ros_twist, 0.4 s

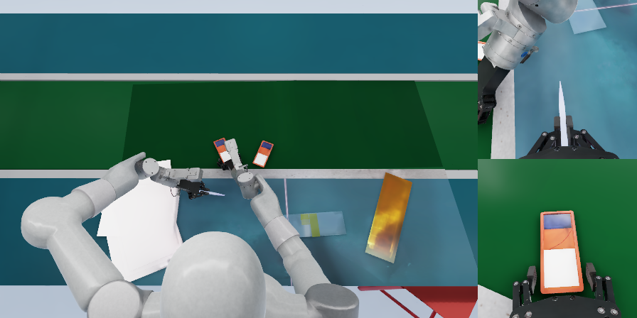R 594 39 11, 71 34 -61, 43 -90 1, 66. L 411 113 100, -6 -74 -67, -100 7 0, 7. Camera 37 -26 1227, 42 1 -91, 3 -100 0

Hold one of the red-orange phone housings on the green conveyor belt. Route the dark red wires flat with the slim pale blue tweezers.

right_twist: {linear: {x: -0.002, y: -0.007, z: 0.017}, angular: {x: 0.00, y: 0.03, z: -0.17}}
right_gripper: {position: 0.071}
left_twist: {linear: {x: 0.000, y: 0.000, z: 0.000}, angular: {x: 0.00, y: 0.00, z: 0.00}}
left_gripper: {position: 0.000}
